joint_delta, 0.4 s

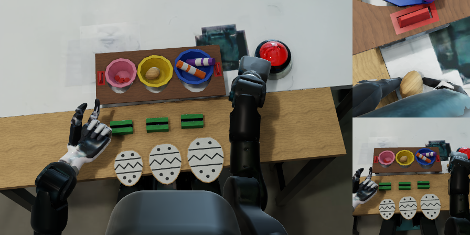R joints -53 6 -23 31 -108 12 49, 605 -181 21, 7 25 -97, 97 -23 1, 28, tips -30 103 171, -36 152 183, -33 98 111, -53 109 113, -68 107 107. L joints -14 19 3 -16 -120 20 50, 461 213 165, 55 -16 82, 70 -44 -56, 48, tips -27 122 120, -20 198 118, -5 129 78, 15 132 75, 29 136 74. Camera 20 3 1215, 37 0 -93, 0 -100 0

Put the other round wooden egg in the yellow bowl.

R497503489502497490499472t500500500i500500500 L503518477498496475483504t500500500i500500500
